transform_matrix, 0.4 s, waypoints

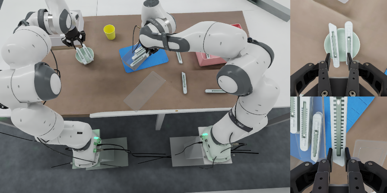R 485 -11 134, -3 3 -100, -63 -77 0, 23. L 550 426 139, -3 3 -100, 43 -90 -4, 41. Camera -156 20 1026, 37 0 -93, -4 -100 -2
right matrix: 0.774 -0.633 -0.029 0.485 -0.632 -0.774 0.025 -0.011 -0.039 -0.001 -0.999 0.134; gripper: 0.023
left matrix: 0.903 0.429 -0.026 0.550 0.430 -0.903 0.029 0.426 -0.011 -0.038 -0.999 0.139; gripper: 0.041

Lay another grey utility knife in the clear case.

right matrix: 0.676 -0.737 -0.003 0.488 -0.737 -0.676 -0.001 0.063 -0.001 0.003 -1.000 0.129; gripper: 0.001
left matrix: 0.868 0.496 -0.004 0.535 0.496 -0.868 0.002 0.442 -0.002 -0.004 -1.000 0.096
